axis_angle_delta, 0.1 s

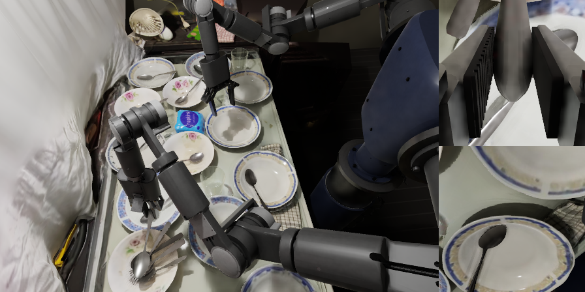R 481 -109 192, -22 17 -96, -62 -79 1, 72. L 602 286 135, -1 13 -99, 99 10 0, 19. Camera 344 493 850, 14 -56 -82, -97 -24 0

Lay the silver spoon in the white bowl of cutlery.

right position: 0.0 -0.2 0.0; rotation: 0.25 0.28 -0.93 0.3; gripper: 7.5
left position: 0.1 0.2 0.1; rotation: 0.51 0.44 0.74 0.4; gripper: 0.0
